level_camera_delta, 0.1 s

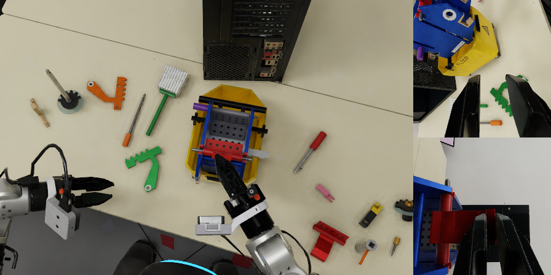R 21 689 195, -50 -6 86, -1 -100 -8, 8. L -181 781 165, 89 43 18, -24 75 -62, 24. Camera 942, 0 95 32, 100 0 0

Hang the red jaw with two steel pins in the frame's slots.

R500504501498500499492 L500500500
